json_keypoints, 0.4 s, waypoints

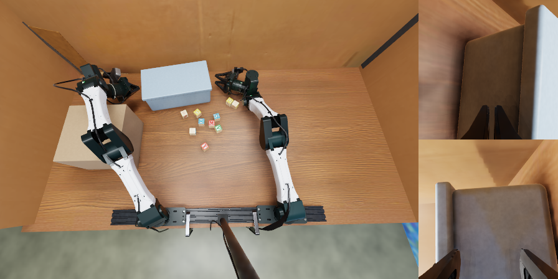R 652 -6 72, 41 91 -4, -7 -1 -100, 44. L 582 392 113, 57 -47 -67, 18 -73 66, 4. Camera 68 36 788, 33 1 -94, -2 -100 -2
{"right": {"points": [602.6, -115.3, 77.2, 654.3, -5.7, 104.2, 649.7, -6.4, 40.4]}, "left": {"points": [513.1, 448.4, 193.0, 583.7, 383.0, 120.4, 579.5, 400.1, 104.7]}}

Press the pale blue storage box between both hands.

{"right": {"points": [602.0, -112.0, 76.1, 652.6, -1.9, 103.3, 648.2, -2.6, 39.7]}, "left": {"points": [511.8, 450.8, 191.6, 584.7, 386.4, 120.4, 580.9, 403.0, 105.2]}}
